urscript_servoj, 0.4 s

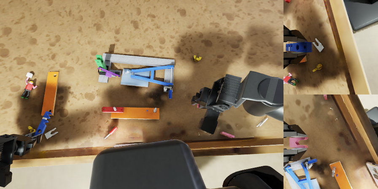R joints 59 -94 -44 -139 17 -5 69, 298 -257 171, 12 9 -99, 49 86 14, 28. L joints -53 114 -81 -133 -95 -39 -5, 247 445 109, 35 -8 -94, 31 95 4, 26. Camera 146 -2 848, 30 -4 -95, -11 -99 0
servoj([1.0363, -1.6403, -0.7656, -2.4224, 0.2893, -0.0874, 1.2121]) # right
rq_move(189) # right
servoj([-0.9215, 1.9885, -1.4162, -2.3216, -1.6524, -0.6849, -0.0885]) # left
rq_move(193) # left

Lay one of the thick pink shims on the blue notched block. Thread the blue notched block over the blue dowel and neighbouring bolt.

servoj([1.0351, -1.6764, -0.7697, -2.4381, 0.2747, -0.0442, 1.2034]) # right
rq_move(224) # right
servoj([-0.9256, 1.9177, -1.3174, -2.3992, -1.6341, -0.8157, -0.1084]) # left
rq_move(229) # left
